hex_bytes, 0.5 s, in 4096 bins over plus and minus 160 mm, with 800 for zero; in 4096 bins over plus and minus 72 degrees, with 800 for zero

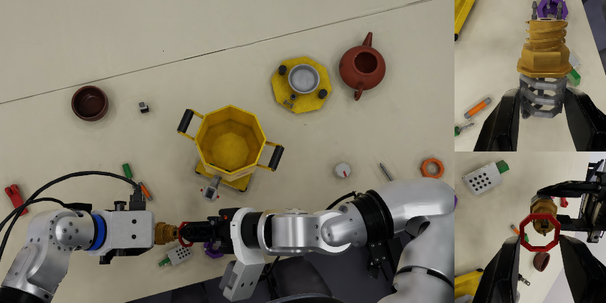R -50 718 34, -79 61 0, -61 -79 -5, 32. L -125 760 34, 57 82 2, 2 1 -100, 33. Camera 833, 0 98 21, 100 0 0

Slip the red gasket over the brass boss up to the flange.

8097FC80980B7F880EFFF800800800800800800FFF
